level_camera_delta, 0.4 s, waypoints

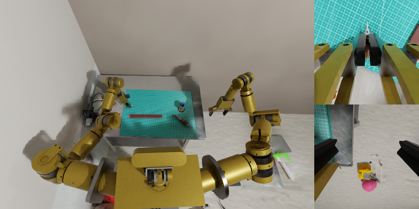R 446 1105 561, -1 100 -2, 100 1 6, 91. L -233 1221 712, 21 97 9, 41 0 -91, 5. Camera 1252, 0 86 51, 100 0 0

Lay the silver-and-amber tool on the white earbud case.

R499500500500500500500 L501494502501499500495
